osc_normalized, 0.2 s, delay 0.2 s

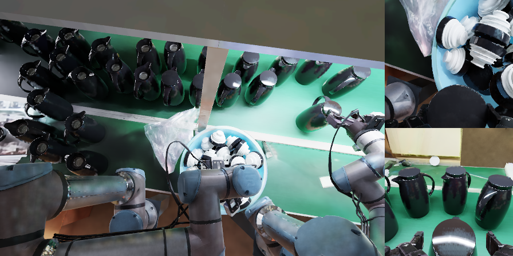R 557 -460 247, 78 8 -62, 9 -100 -1, 88. L 172 46 223, -16 27 -95, 22 -93 -30, 78. Camera 199 93 1001, 25 4 -97, 15 -99 0

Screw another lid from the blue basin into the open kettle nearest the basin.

[0.000, 0.000, 0.000, 0.000, 0.000, 0.000, -1.00, 0.000, 0.001, -0.004, 0.007, 0.011, -0.011, -0.38]
